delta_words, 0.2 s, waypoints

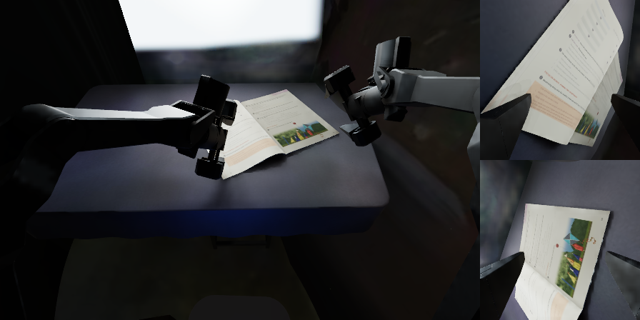R 249 374 513, -18 69 71, 49 69 -54, 86. L -47 418 452, 21 73 65, 23 -69 69, 86. Camera 489, -1 74 68, 100 2 0

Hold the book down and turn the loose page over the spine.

R right 9 down 36 away 21 tipnear 2 cw 6 tipleft 9 L tipaway 0
